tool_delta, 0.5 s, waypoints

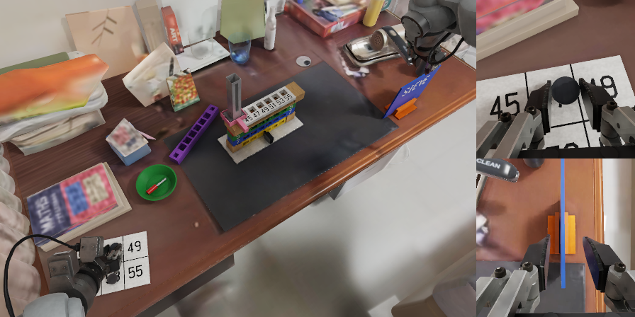R 514 619 668, 42 87 28, 55 0 -84, 35. L -322 782 210, -6 79 61, 99 0 11, 27. Camera 814, -1 86 52, 100 1 0

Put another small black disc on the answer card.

R500500500500500500500 L493486502500501500473
